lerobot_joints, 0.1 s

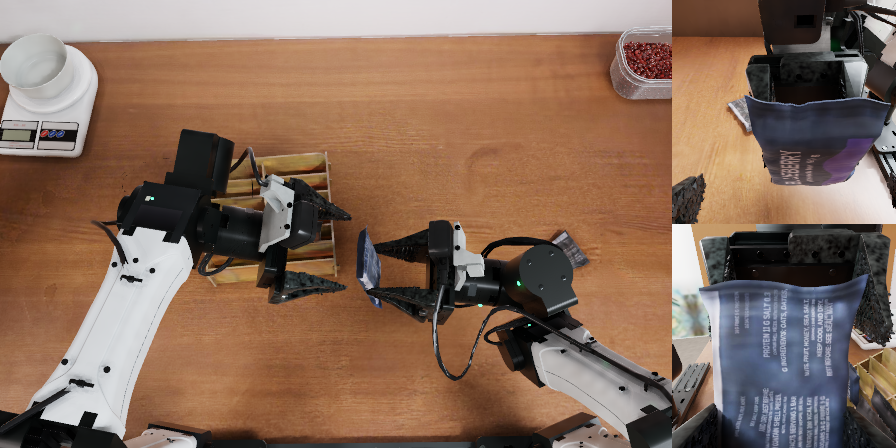R joints 21 77 19 66 -62 12, 219 -5 236, 11 99 6, 99 -11 -9, 49. L joints -11 82 65 -56 73 69, 236 39 263, -10 -95 -28, -99 8 6, 83. Camera 15 35 901, 37 1 -93, -1 -100 -2
{"right_j1.pos": 20.8, "right_j2.pos": 76.6, "right_j3.pos": 18.8, "right_j4.pos": 65.5, "right_j5.pos": -62.4, "right_j6.pos": 11.8, "right_grip.pos": 56, "left_j1.pos": -10.7, "left_j2.pos": 82.1, "left_j3.pos": 65.2, "left_j4.pos": -56.2, "left_j5.pos": 72.8, "left_j6.pos": 68.9, "left_grip.pos": 95}

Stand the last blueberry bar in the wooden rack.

{"right_j1.pos": 20.8, "right_j2.pos": 77.0, "right_j3.pos": 19.4, "right_j4.pos": 65.8, "right_j5.pos": -62.9, "right_j6.pos": 13.0, "right_grip.pos": 50, "left_j1.pos": -13.8, "left_j2.pos": 79.0, "left_j3.pos": 62.2, "left_j4.pos": -47.6, "left_j5.pos": 73.1, "left_j6.pos": 57.6, "left_grip.pos": 95}
